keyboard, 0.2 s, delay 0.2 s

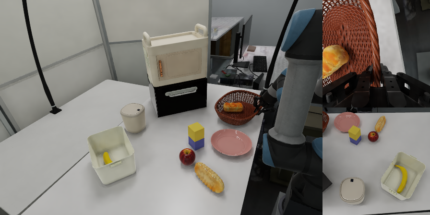R 496 694 971, -30 91 28, 66 41 -63, 10. Camera 758, -5 53 85, 100 10 0

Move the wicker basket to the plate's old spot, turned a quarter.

> f3 x10
